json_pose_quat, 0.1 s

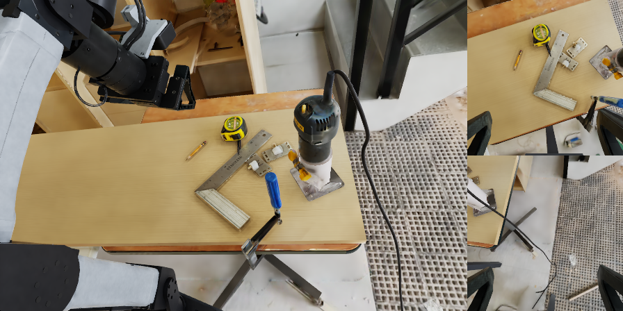R 290 -218 242, 53 38 -76, 47 -88 -12, 98. L 272 358 305, 44 -1 -90, 3 -100 3, 98. Camera -14 43 617, 51 38 -77, 38 -90 -19
{"right": {"position": [0.290, -0.218, 0.242], "rotation": [0.137, -0.915, -0.208, -0.318], "gripper": 0.098}, "left": {"position": [0.272, 0.358, 0.305], "rotation": [0.009, 0.973, 0.019, 0.228], "gripper": 0.098}}

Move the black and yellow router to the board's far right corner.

{"right": {"position": [0.312, -0.153, 0.242], "rotation": [0.207, -0.837, -0.307, -0.402]}}
